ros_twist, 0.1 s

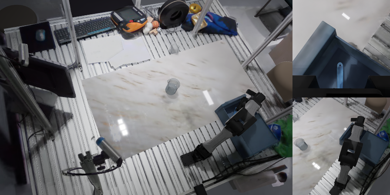R 171 -401 51, 29 -34 -90, -77 -64 -1, 28. Camera -87 587 1399, 36 -27 -89, -35 -93 14

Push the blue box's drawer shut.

twist: {linear: {x: 0.000, y: 0.000, z: 0.000}, angular: {x: 0.00, y: 0.00, z: 0.00}}
gripper: {position: 0.027}
